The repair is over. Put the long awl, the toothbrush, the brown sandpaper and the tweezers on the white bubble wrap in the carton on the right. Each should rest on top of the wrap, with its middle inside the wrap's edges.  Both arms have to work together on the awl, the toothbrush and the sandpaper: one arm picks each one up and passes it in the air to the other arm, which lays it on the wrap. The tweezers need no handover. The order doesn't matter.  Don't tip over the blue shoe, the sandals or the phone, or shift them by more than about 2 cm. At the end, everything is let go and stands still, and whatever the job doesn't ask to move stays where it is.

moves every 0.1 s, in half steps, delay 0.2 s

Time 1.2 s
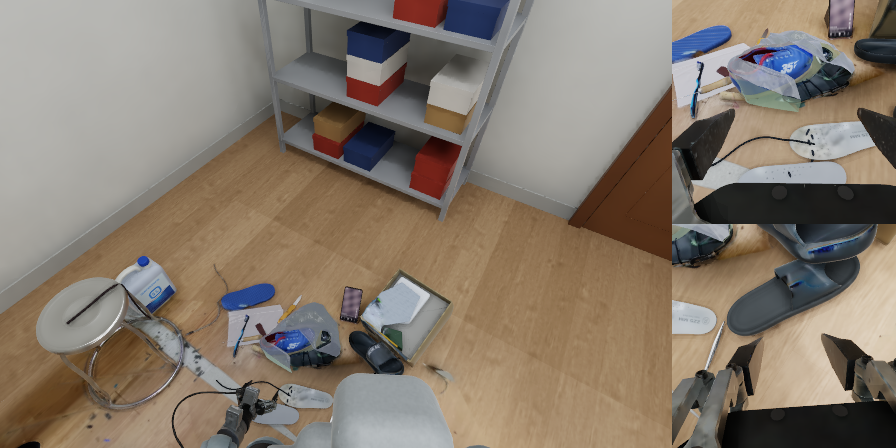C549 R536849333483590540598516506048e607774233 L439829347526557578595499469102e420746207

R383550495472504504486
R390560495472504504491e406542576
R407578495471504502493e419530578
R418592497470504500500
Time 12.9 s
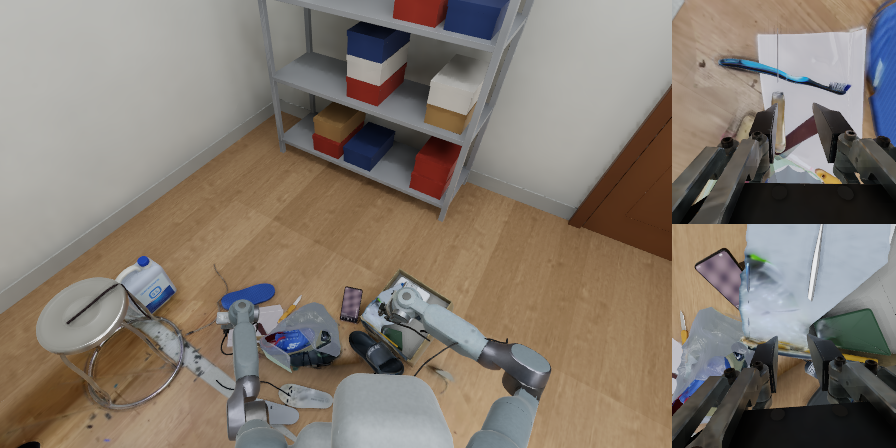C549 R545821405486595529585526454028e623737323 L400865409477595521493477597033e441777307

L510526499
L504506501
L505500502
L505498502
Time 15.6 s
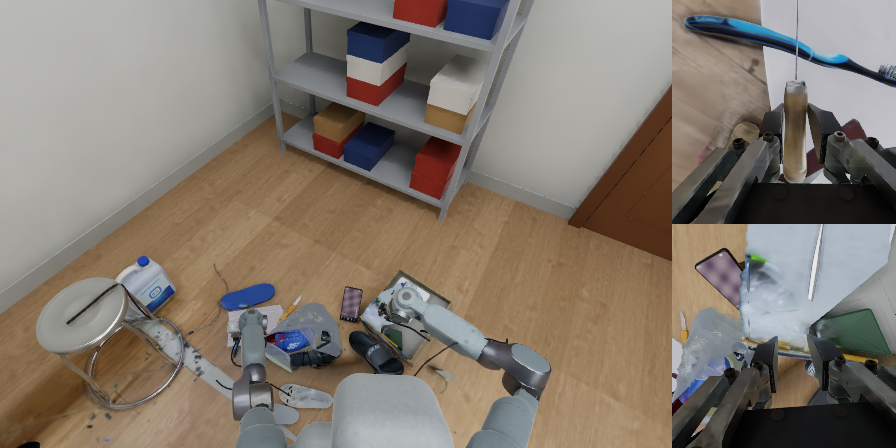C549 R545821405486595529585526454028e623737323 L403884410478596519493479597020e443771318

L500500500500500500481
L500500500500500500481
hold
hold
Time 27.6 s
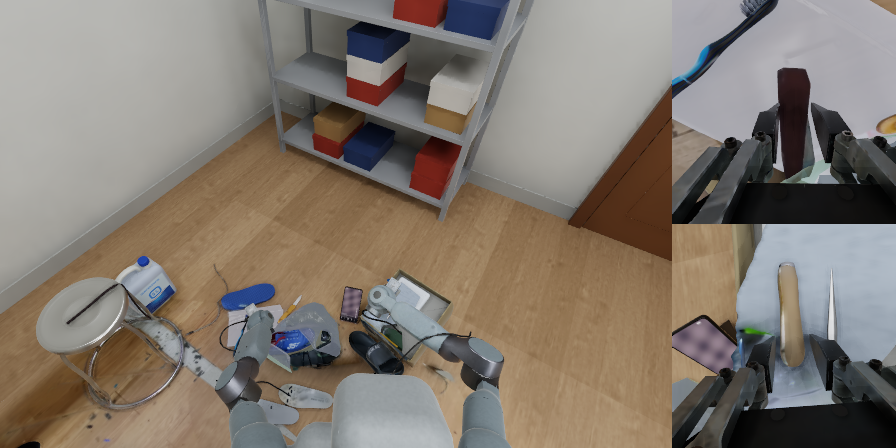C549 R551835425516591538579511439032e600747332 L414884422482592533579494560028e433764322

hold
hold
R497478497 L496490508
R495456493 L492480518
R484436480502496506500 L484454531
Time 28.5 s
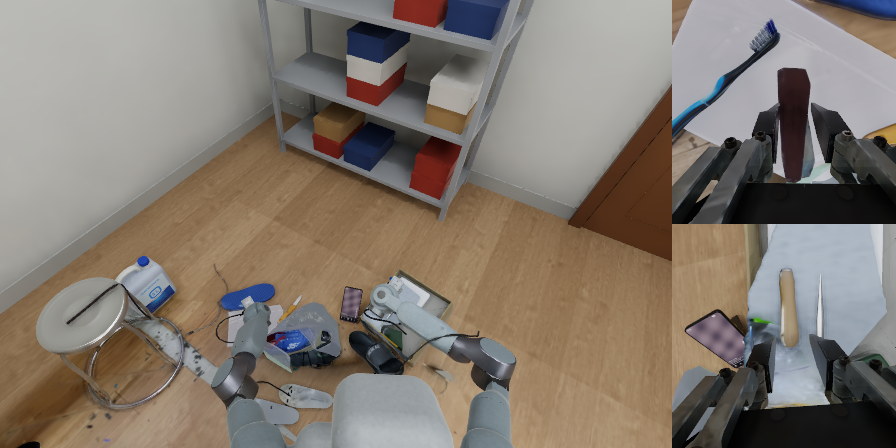C549 R547822419508590542581519445032e610745328 L410873426481593532579495561028e427761321

R447490428513474525500 L524370508511510494500
R450490431514474527500 L555388489514516491500
R454494430513474525500 L575402473517520488500
R453494428513474525500 L601430455518524485500e428474424
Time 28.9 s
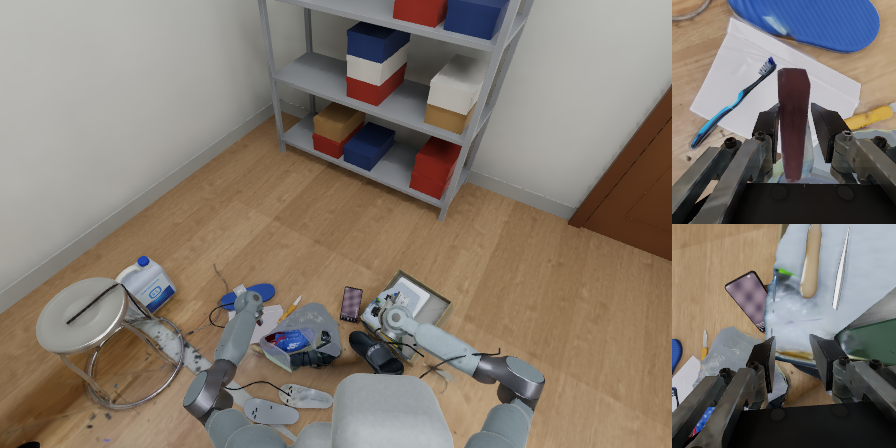C549 R537819405483585551584539463032e624746315 L412848426486591538582489556028e412758310

R451494428513474525500 L609448448521524486500e434470428
R457496426513474525500 L616466437519528487500
R457498426513474525500e535506432 L623474435517528483500
R459500426513474523500e528508437 L616472437518526485500
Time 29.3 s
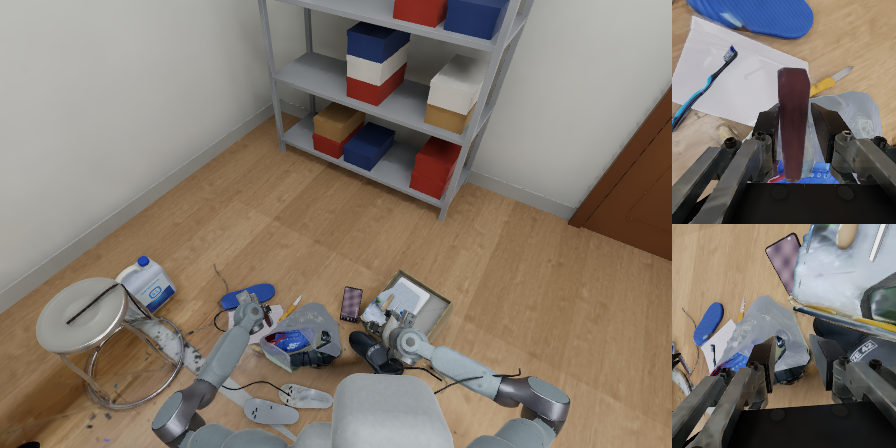C549 R528817392458573554580558484032e634746302 L432836416503586551588473540028e399754295

R457498428513476523500 L614472438518524485500
R459496434513476523500 L615472435517524483500
R457502435513476525500 L613472436518524485500
R456510443513476523500 L611474437518524485500
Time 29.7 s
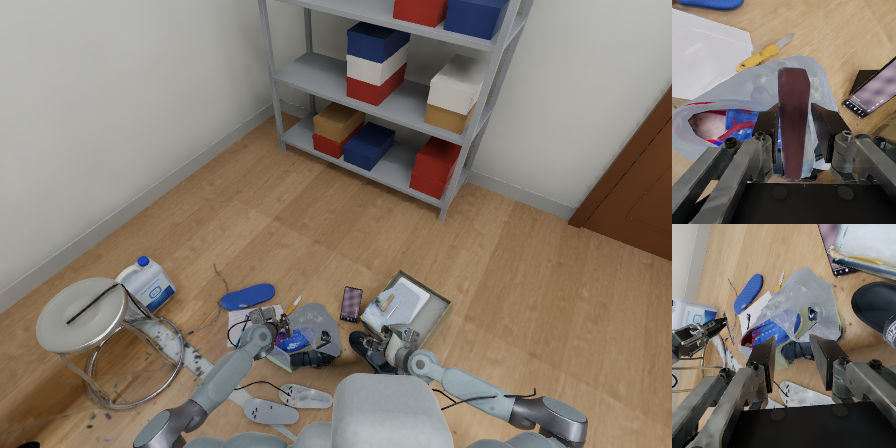C549 R518815378436557552569572505032e639747292 L455831405522577560589459520028e394751284

R457520452512476521500 L614476434517526483500
R450530478513476523500 L610476433518524485500e500508460
R442544497511476524500 L608476434518524485500e505516462
R460546512507484514500e451552518 L588480449512518485500
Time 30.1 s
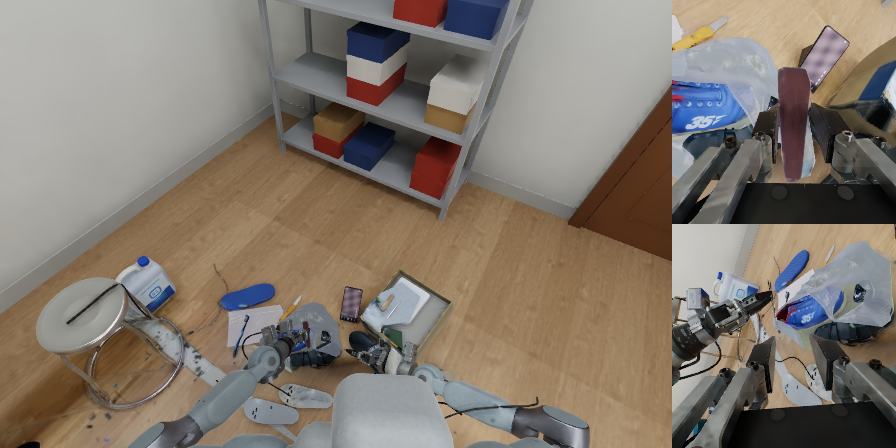C549 R507815369418538543551582526032e637750289 L476825393539565565586449498028e392750277

R476540517505490507500e462540512 L556486467507512491500
R492520513 L527492486505506496500
R501510508 L512498492
R503504503 L504500499
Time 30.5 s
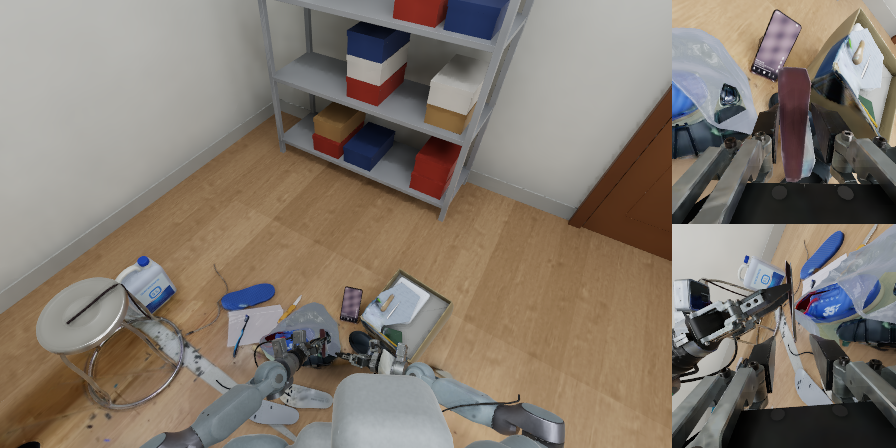C549 R500821371412529536542585533032e631757292 L489822385550557565582444486028e392751273

L504498499
hold
hold
hold
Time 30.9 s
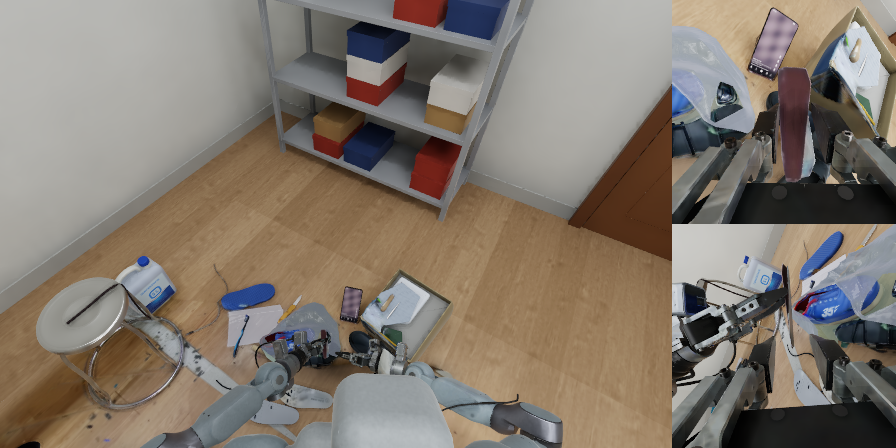C549 R501821371412529537542584533032e630758293 L489822385550557565582444486028e393751273

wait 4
R489504504
R477508508
R465512515
R462516520
R466516518
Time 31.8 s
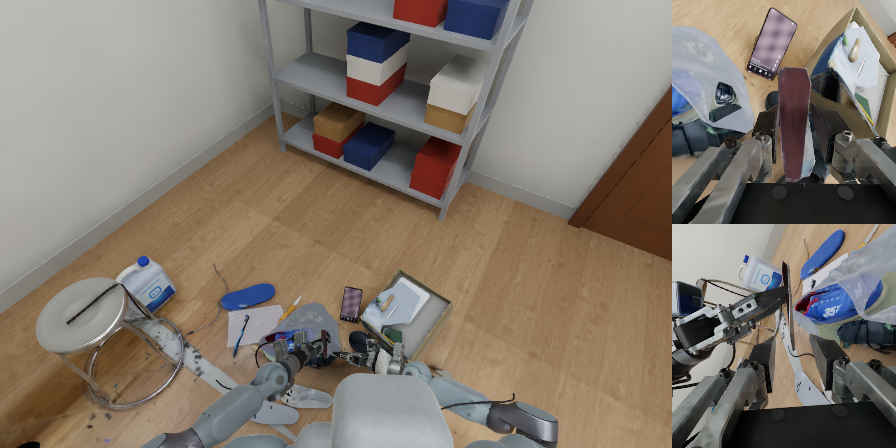C549 R496823372412529536542585533032e627760294 L490822385550557565582444486028e393751273

R474516516
R483512511
R490506508
R497504503500502500468
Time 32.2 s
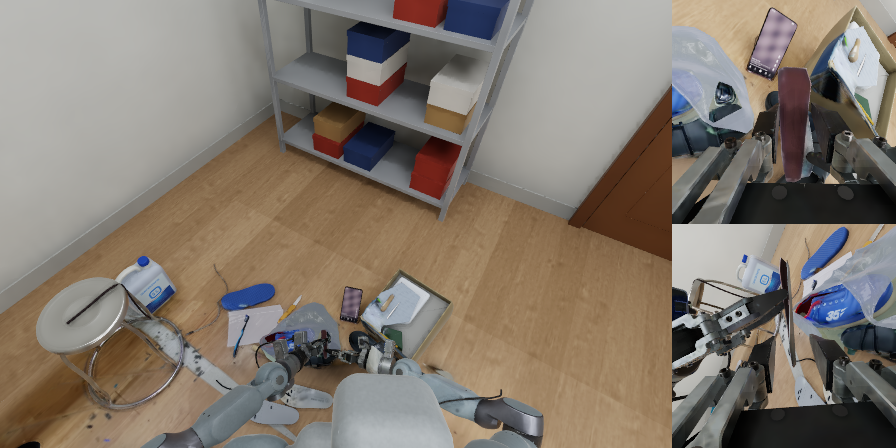C549 R490825375412529536542585533032e622763297 L490822385550557565582444486028e393751273

R499502503500502500468e496506495
R500502500500500500479
hold
hold
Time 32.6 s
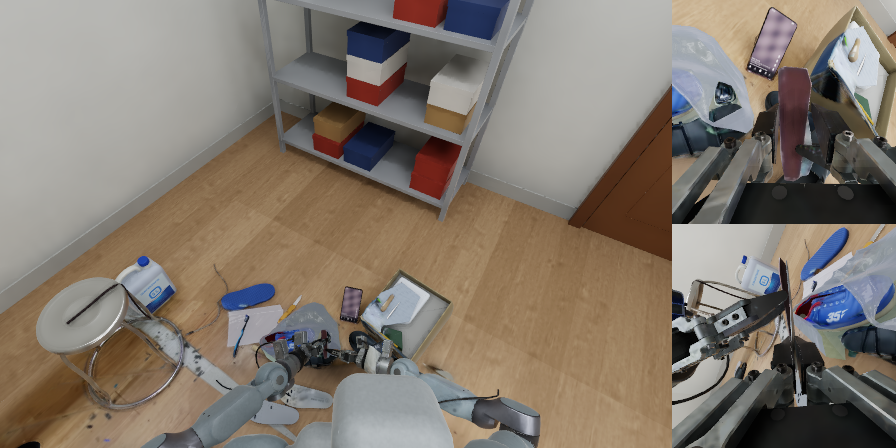C549 R490826375412529537542585533004e621764297 L490822385550557565582444486028e393751272

hold
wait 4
L500500500500500500516
L500500500500500500516
L500500500500500500512
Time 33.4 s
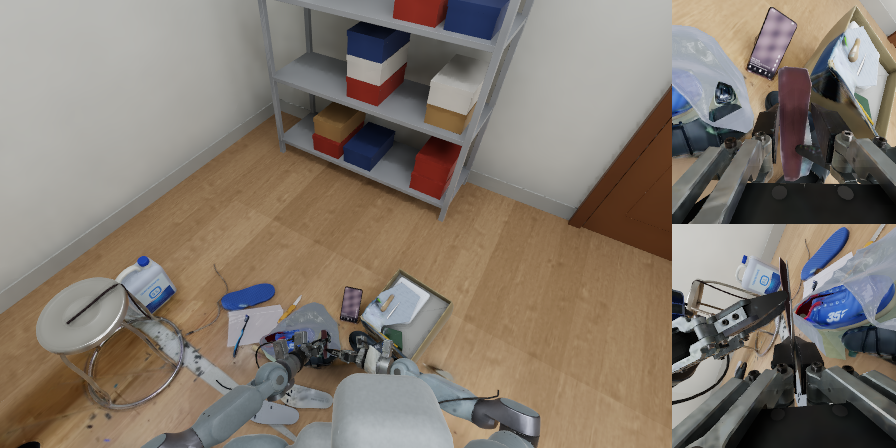C549 R490826376412529537542585533003e621764297 L490822385550557565582444486031e393751272

hold
hold
hold
hold
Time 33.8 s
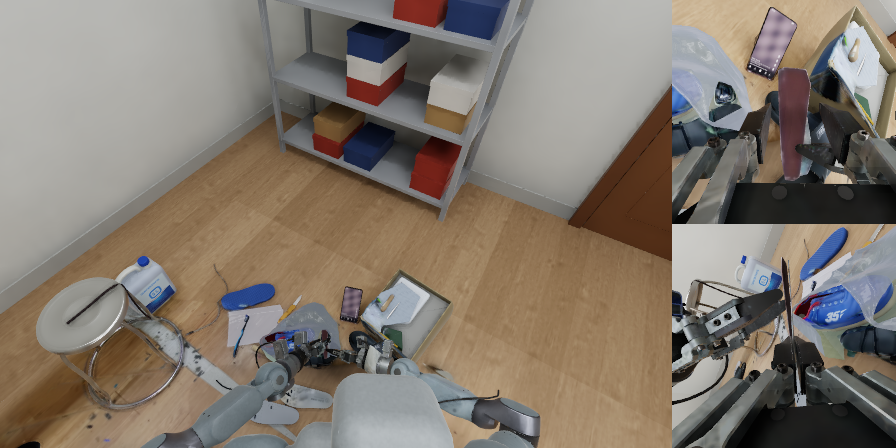C549 R490826376412529537542585533003e621764297 L490822385550557565582444486043e391749272

L488488485
L477474470
R521496516498506501498 L443476465498500505500
R544492533496512499498 L420484467496502508500
R573486555494520500498 L395514493494502513500
R585482565492522501498 L388540514491502516500
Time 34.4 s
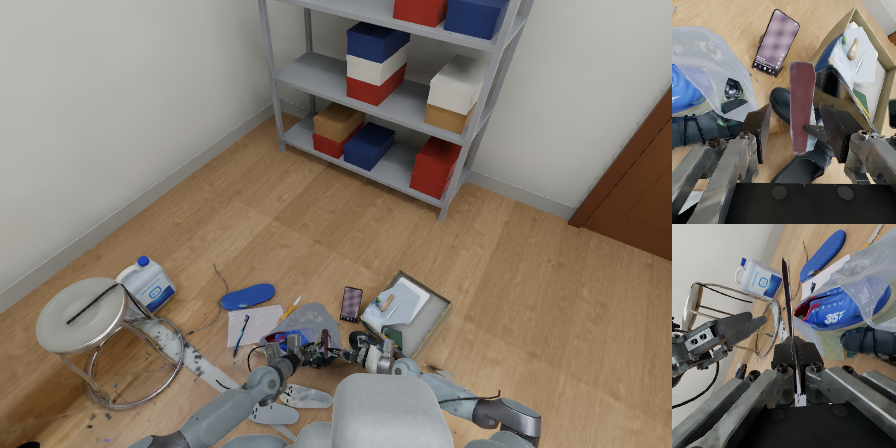C549 R494825379413530540543585530003e622763296 L479818379549559564583445486043e386740270

R591482570490524501498 L378552527490502519500
R591480570490524501498e522490477 L375548530492502518500
R591478570492524501498e519494476 L371548531492500520500e498498501
R591480570492524501498 L371550531492500520500e503510501
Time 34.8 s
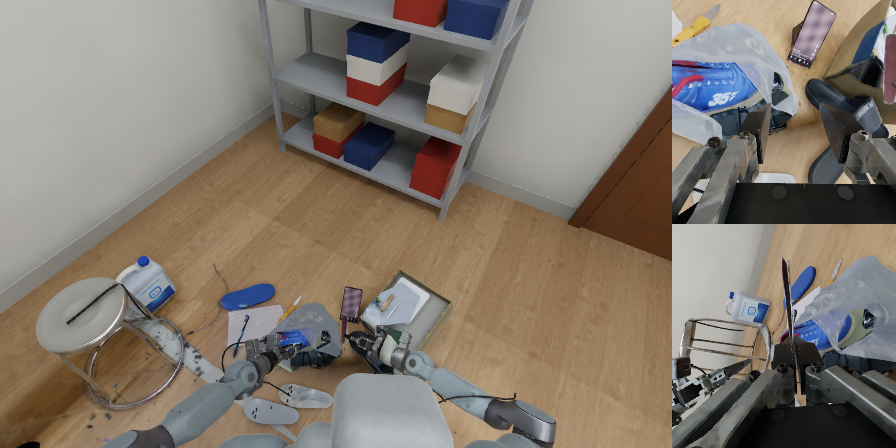C549 R512822392421533551547587516003e628760293 L458826382545568558588454487043e382731271

R591482570492524501498 L377550529491500516500
R593482569492524501498 L374550528489500517500
R596482572492526501498 L373548531492500518495
R594482573492526501498 L375550530492500518495
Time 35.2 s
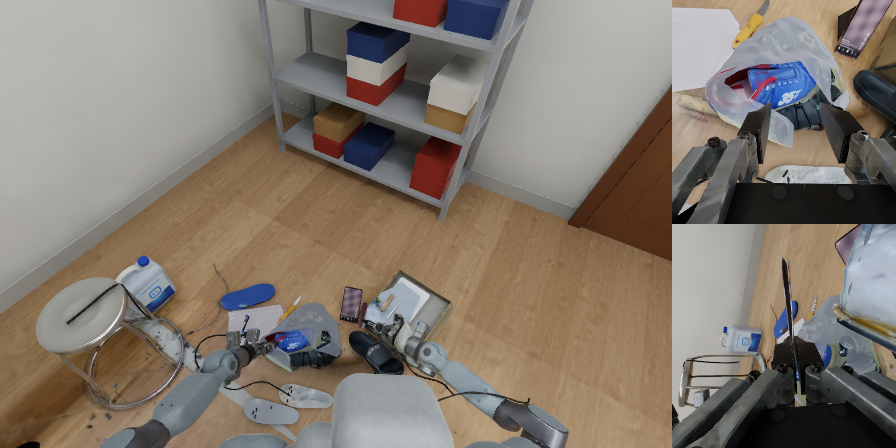C549 R529819406430536562547588502003e631757291 L434836387536577553593464488043e383733273

R594486573492524501498 L380558526490500519495
R597490574492524501498e496504501 L382560527490500520500
R598504573491524499498e489512504 L392574526488500521500
R593516571492524501498 L398584524487500524500
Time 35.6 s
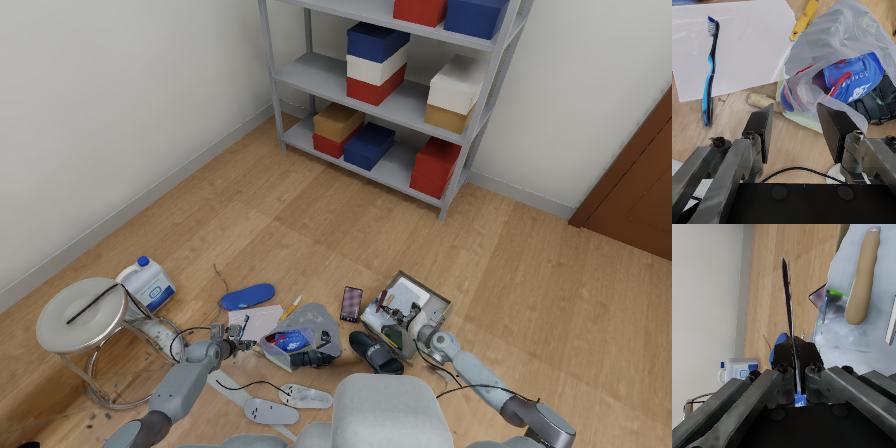C549 R548816420441540570546588488003e632756292 L410847392527584547596477487038e386739279

R590536568492522501498 L416598521486500526500
R590544568492522501498 L426606518485500529500
R571538551494516500498 L451584511486500520500
R551526535496512501498 L464556506490500514500e532516554
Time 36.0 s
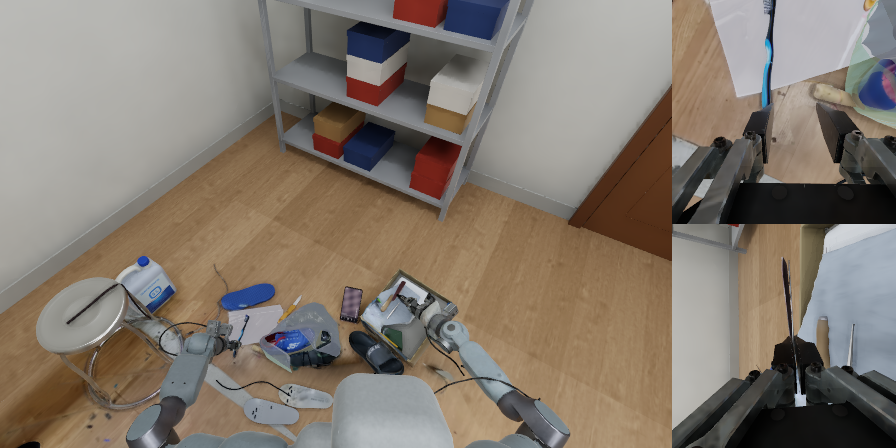C549 R566822433452545576543587476003e629758294 L394867397511592538599494486038e393747290

R524510519498506501498 L472524504496498508500
R507502508 L487508500
R501498504 L494502500
hold
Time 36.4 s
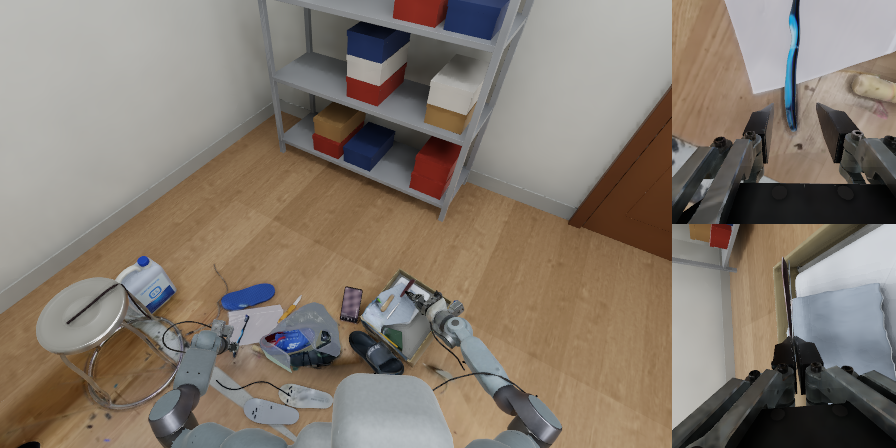C549 R572826438456546577542586472003e627759297 L390874397505594534599499487038e399751298

hold
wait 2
R499510503 L499516504500502500500
R498522501 L501528508
R499524498 L499528504498502501500
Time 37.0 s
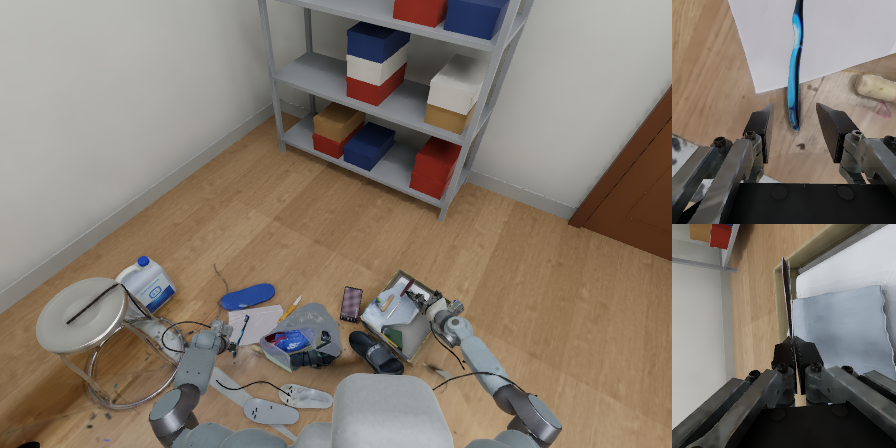C549 R572826438456546577541587472003e626759297 L389875398506594535599499486038e400752300

R503524497 L494522502
R501522497 L491520503
R501522497 L494518502
R499518498 L496516501
